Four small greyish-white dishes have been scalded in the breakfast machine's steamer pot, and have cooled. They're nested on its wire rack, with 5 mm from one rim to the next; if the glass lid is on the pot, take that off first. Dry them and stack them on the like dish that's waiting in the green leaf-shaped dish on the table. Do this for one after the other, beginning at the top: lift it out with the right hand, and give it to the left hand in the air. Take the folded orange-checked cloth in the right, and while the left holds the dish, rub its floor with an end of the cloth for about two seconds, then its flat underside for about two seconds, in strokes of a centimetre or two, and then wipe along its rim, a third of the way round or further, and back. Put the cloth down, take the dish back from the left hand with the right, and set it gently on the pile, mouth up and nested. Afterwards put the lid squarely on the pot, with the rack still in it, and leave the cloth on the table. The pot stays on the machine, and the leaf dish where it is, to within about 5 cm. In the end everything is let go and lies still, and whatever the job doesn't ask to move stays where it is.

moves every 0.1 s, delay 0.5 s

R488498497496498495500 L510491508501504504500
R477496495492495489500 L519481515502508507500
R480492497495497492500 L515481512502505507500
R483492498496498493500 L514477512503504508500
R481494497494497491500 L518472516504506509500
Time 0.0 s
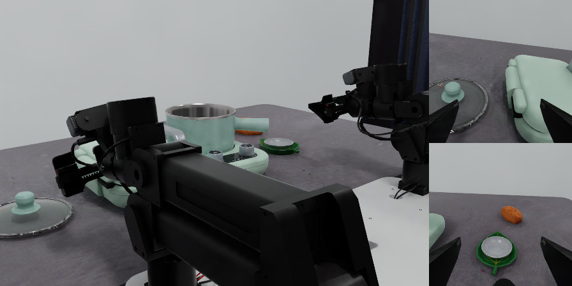C516 R563556524437511577577495564088 L452560431445519581580485558088

R478494496493496490500 L522467519505508510500
R478496495492496490500 L523465520506509508500
R478497495492496490500 L524464521508510507500
R478497495492497490500 L525463523509510506500
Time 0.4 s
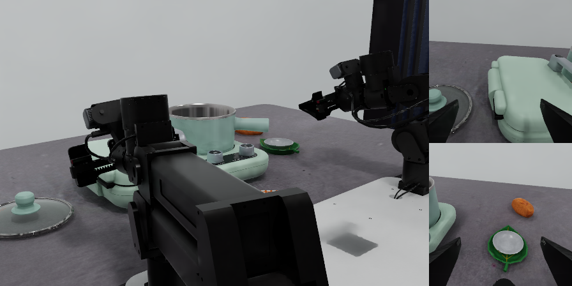C516 R556556522434524571572491569088 L459559436453517587587490549088

R478498495492497489500 L526466524509511504500
R479497495491496489500 L527468525508511502500
R479497495491496489500 L529470527508512501500
R476498493491495489500 L530472528508513500500
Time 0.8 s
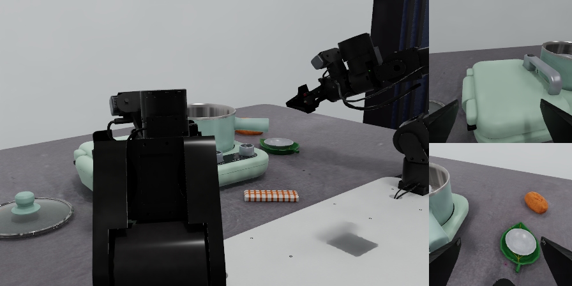C516 R548554520434539564566488574088 L469556443464513592593498536088

R475499492490495488500 L530473528508513499500
R479499493491496489500 L527474526508511499500
R476498492490495487500 L527474526508511499500
R470497491489493485500 L528475528508512499500
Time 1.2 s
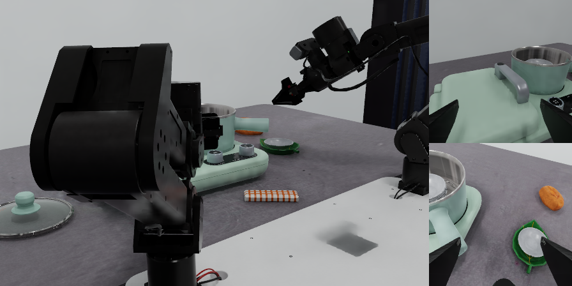C516 R539552518438555556560487579088 L480553451479510597598502521088

R467497489487492484500 L527476526507512499500
R469499488487493482500 L523478523507510499500
R470498488487493482500 L517479518506507500500
R471499488487492482500 L513480515506505500500
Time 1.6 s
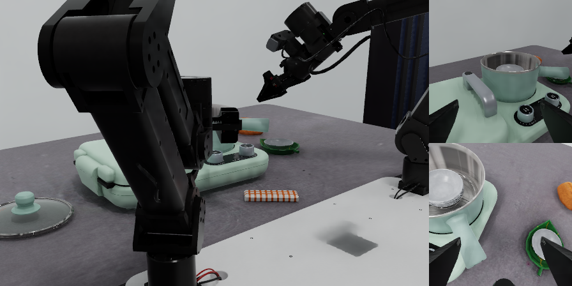C516 R530550516444569545552487584088 L490551459495508600600501505088

R470502488487492481500 L507481512505502499500
R470504488487492481500 L503483509504501499500
R485507491491495487500 L501483508504500499500
R492516494494497490500 L501484508504500499500
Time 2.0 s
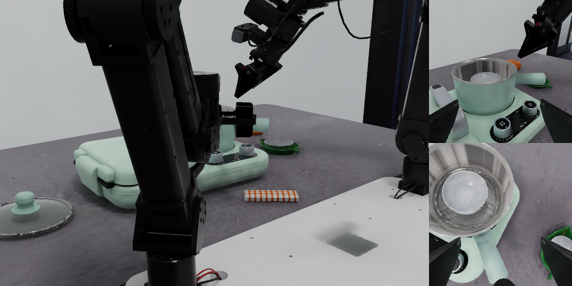C516 R516547513456585529542491590088 L499549466509506599600500491088

R488517497496497493500 L501484508504500499500
R485521498496497494500 L501484508504500499500
R491516497496498495500 L500489505
R494513499498499497500 L500495503
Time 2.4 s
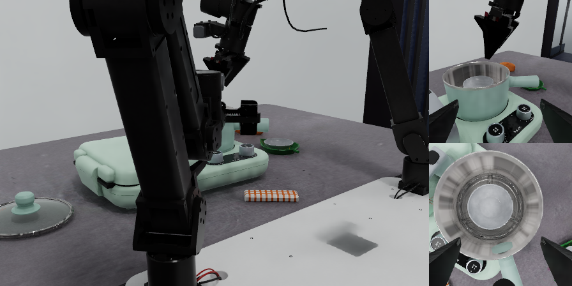C516 R502546510473595512532497595088 L501549467512504599599501488088

R496513499 L500497502
R495514500 L500498501
R495514500
R496514500
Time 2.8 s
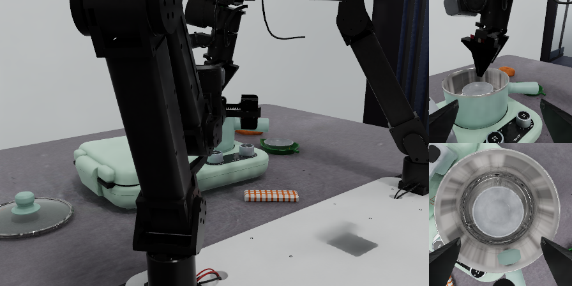C516 R498551509480598507529499596088 L502546468512502599599500488088

R497510500
R497510500
R496511500
R496512500
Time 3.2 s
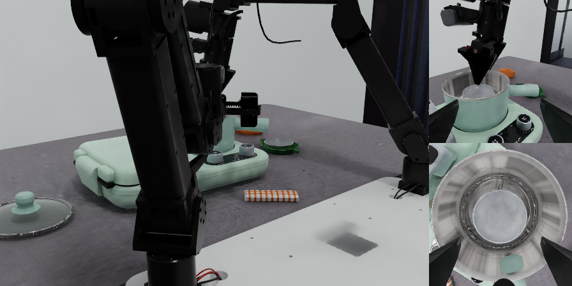C516 R497554509481598506529500596088 L502545469512501599599500488088

R497510500
R499508500
R499506499
R499506499
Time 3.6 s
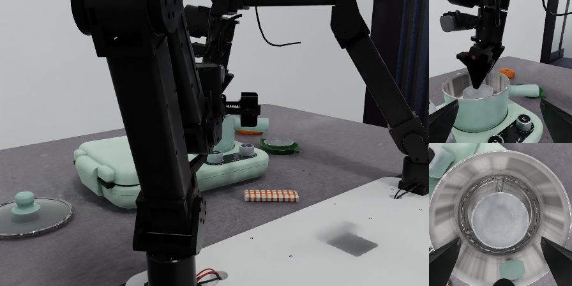C516 R496556510481598506529500596088 L502545469512501599599500488088

R499505499
R499505499
R500504499
hold
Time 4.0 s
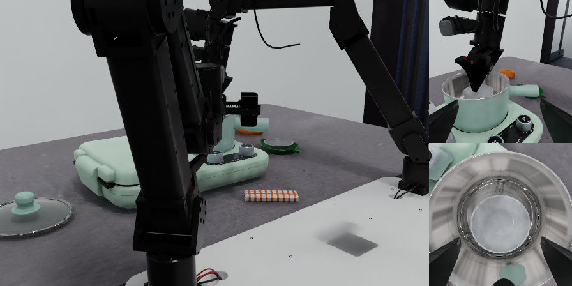C516 R495558510481598506529500596088 L502545469512501599599500488088

hold
hold
R498506501
R496509501
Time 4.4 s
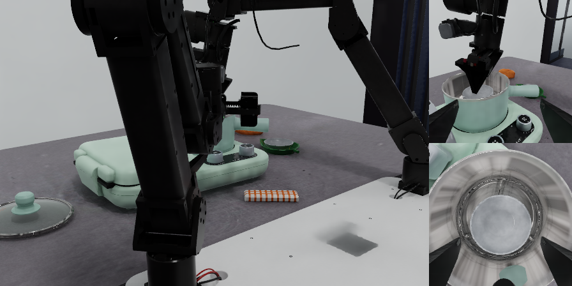C516 R495559510482598506529500596088 L502545469512501599599500488088

R496510502
R498506501
R498505501
R497506502
R497506502
R498506502
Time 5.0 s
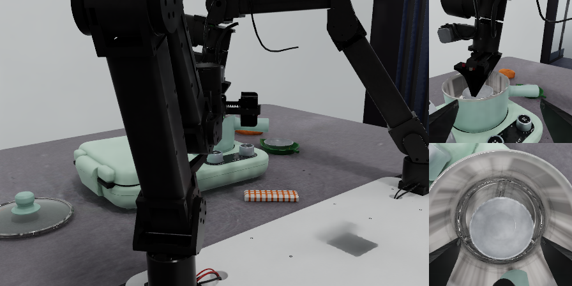C516 R494561510482598506529500596088 L502545469512501599599500488088

R498505501
R499503501
hold
hold
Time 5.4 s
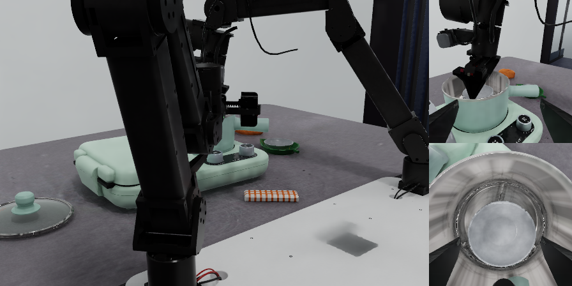C516 R493563510482598506529500596088 L502545469512501599599500488088

hold
hold
hold
hold
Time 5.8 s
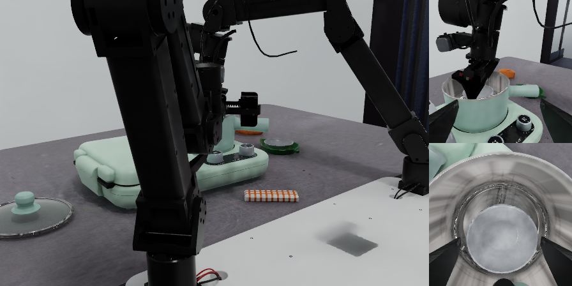C516 R493565510482598506529500596088 L502545469512501599599500488088

hold
hold
R500500500500500500477
R500500500500500500477
R500500500500500500488
R500500500500500500488
R500500500500500500488
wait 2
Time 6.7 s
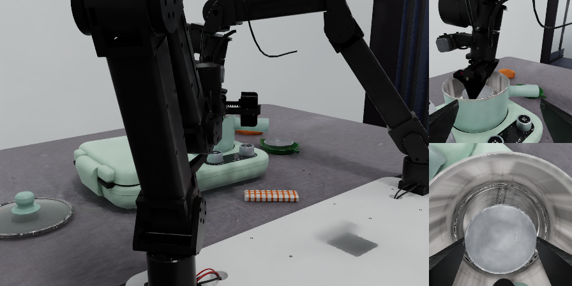C516 R493565510482598506529500596077 L502545469512501599599500488088

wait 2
R502488500
R503476499
R509461497
R516454495499499499490
R525461487499496498490
R530469480499493498490
R521483470500492499490
R510493464500492500490
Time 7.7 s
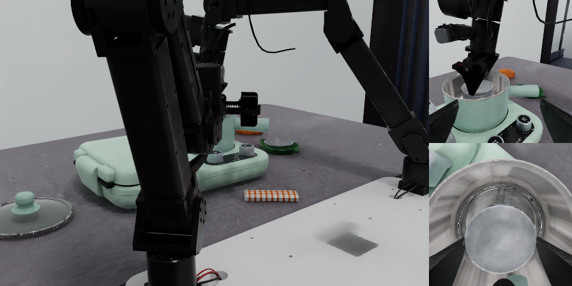C516 R493559510481598506529500596077 L502545469512501599599500488088

R503499471500494500490
R501499479501497501490
R501497482501498501490
R500496482501498501490
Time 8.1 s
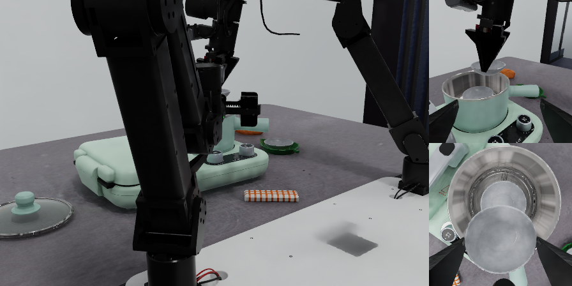C516 R501545505481598504524500597077 L502545469512501599599500488088

R500498488
R501498492501499501490
R501497493
R501497492
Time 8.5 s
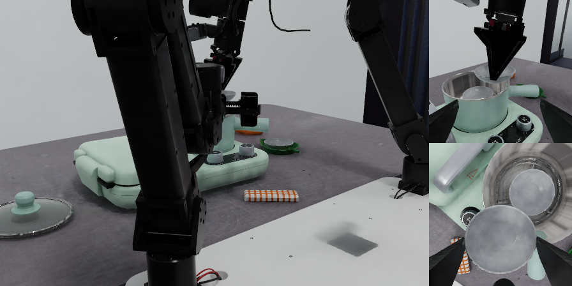C516 R503545494482598502515501599077 L502545469512501599599500488088

R501497493501499501490
R500497495
R500497495
R501497494501499501490
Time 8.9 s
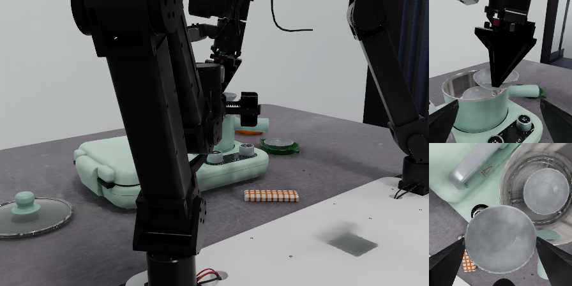C516 R503545489482598502512501599077 L502545469512501599599500488088

R501497495
R500497498
R500498500
R500498501
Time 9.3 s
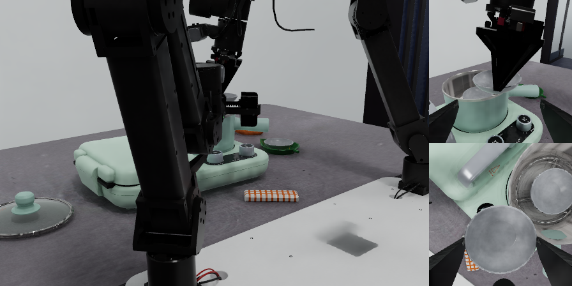C516 R503545486482598501510501599077 L502545469512501599599500488088

R500497501
R500497501
R501497501
R500497501
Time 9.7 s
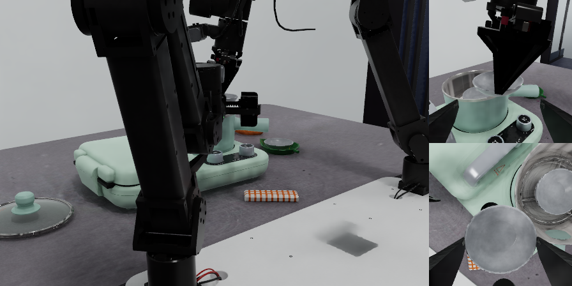C516 R503545484482598501509501600077 L502545469512501599599500488088

hold
hold
hold
hold
L501500514
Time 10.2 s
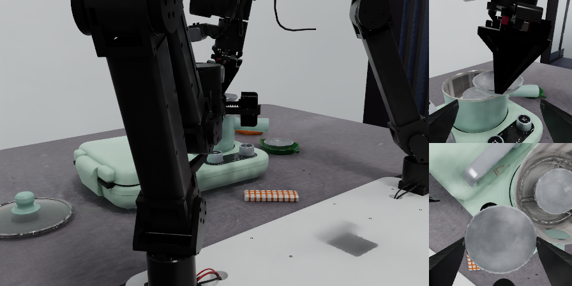C516 R503544485481598502509500600077 L502545469512501599599500488088

L503499525499500500500
L503499520
L502499516
L502500517499500500500
L502499517
L501500511
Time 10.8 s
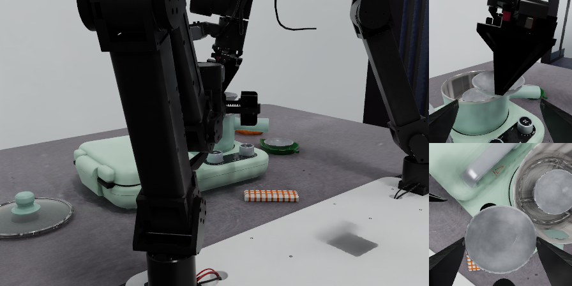C516 R503544485481598502510500600077 L502545472512501599599500488088

L501502509
L502503508
L502502508498500500500
L501500508
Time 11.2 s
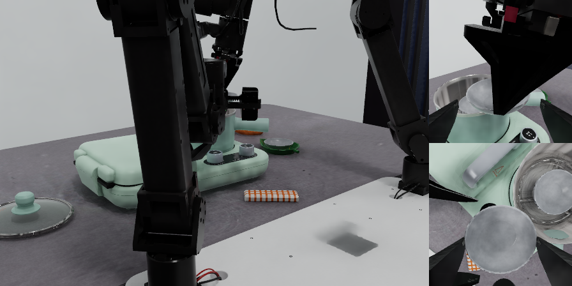C516 R503544485481598502510500600077 L503544480511502599599500489088

L501502506
L501504506
L501503507
L500502505
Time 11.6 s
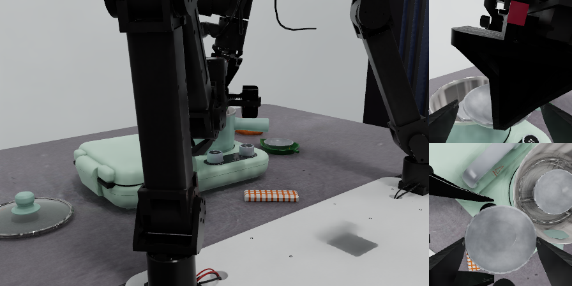C516 R503544485481598502510500600077 L503544483511503599599500489088

L500502502
hold
L501502500499501500477
L501502500499501500477
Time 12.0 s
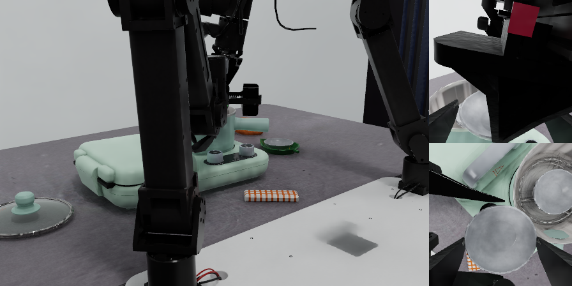C516 R503544485481598502510500600077 L503544486511504599599500489088

L501502500499500500488
L501502500499500500489
L501502500499500500489
hold
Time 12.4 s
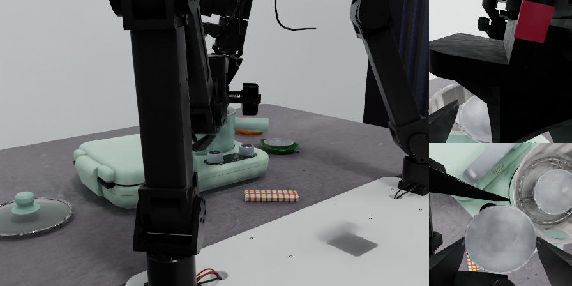C516 R503544485481598502510500600077 L503544487511504599599500489083

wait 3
R500500499500500500514
R500500499500500500511
R500500500500500500508
L499496500
L499495500
L499496500
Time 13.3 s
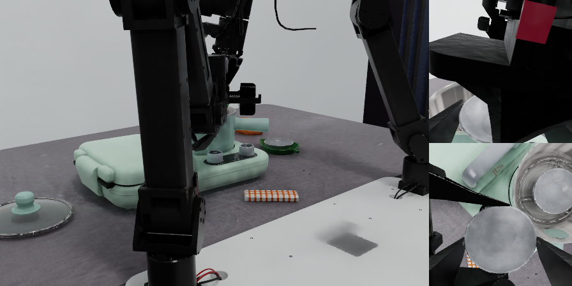C516 R503544485481598502510500600078 L503544487511504599599500489078

R506489500500500501492 L499497500
R512478499500500503492
R524487497501500508495
R533503496501499513500
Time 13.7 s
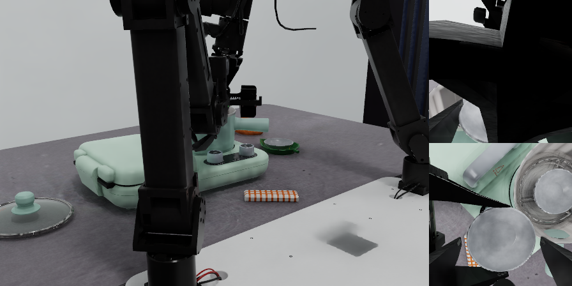C516 R503544485481598502510500600087 L504545487512506599599500488078

R523508497501499512500
R518511494501498513479 L488498496501497500490
R526520490501498511479 L477495493501494500490
R534524492502498508489 L470491491503491499490
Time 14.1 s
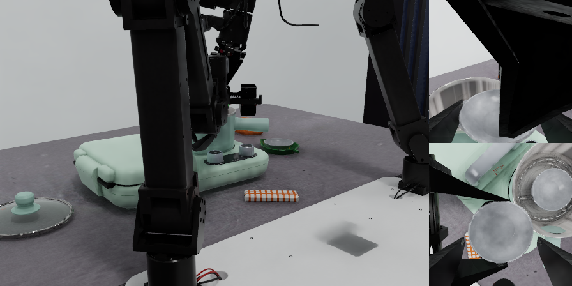C516 R506540484478598502510500600080 L504545487512505599599500488078

R539533493503499501500 L460489493504486499490
R538542486503498497500 L460485493505485498490
R517527482501498507500 L481495490501495500490
R511521482500499510500 L485503491499497500490
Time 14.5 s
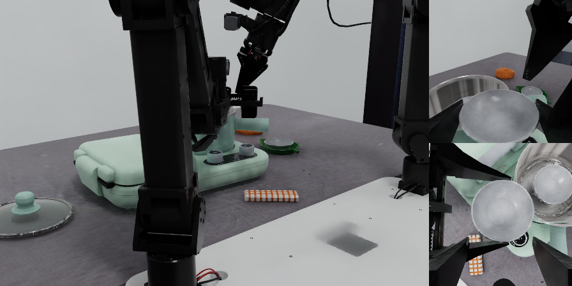C516 R513541481455589501508503600065 L505546486515507599599501485078

R511523482500500510500 L487504493499497501490
R511524481500500509500 L490503494499498501490
R508525483500500509500 L493502495
R505527485500500508500 L495504495498499500490
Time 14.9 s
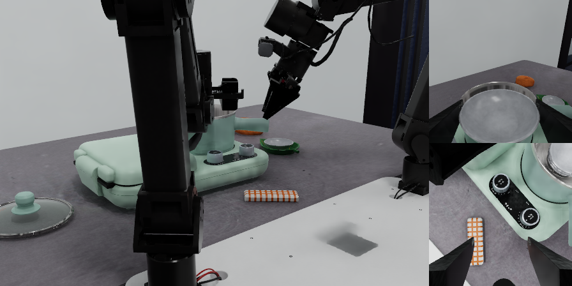C516 R527554477452588503505500600059 L492541483501501600600500499078

R503523488500500506500 L498506496
R498519492499501506500 L500506498
R496517495499501505500 L501506499
R496517497500501504500 L502506499
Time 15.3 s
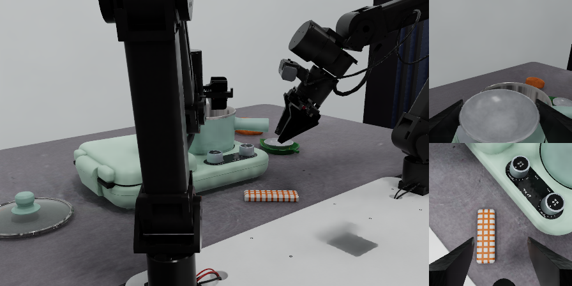C516 R533564470443582502502499600059 L486540480495500600600500505078

R496510498500501503500 L503505499
R496507499 L503505499
R496507499 L503505499
R497508500 L503504499
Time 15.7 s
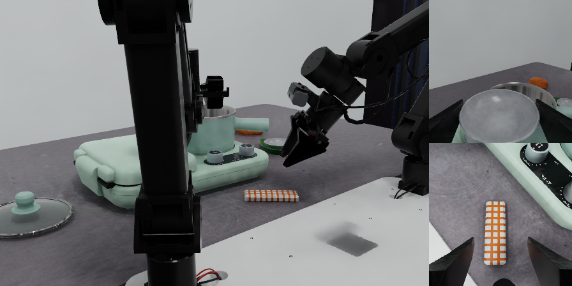C516 R534574465438579501501499600059 L484539480493500600600500507078

R497507500 L502502500
R497505500 L502501500
R497505500
R497506500
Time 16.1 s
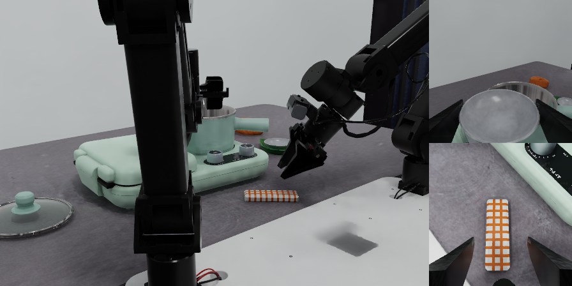C516 R533579465437578502502499600059 L484540479493501600600501507078

R498505500
R499502500
hold
hold
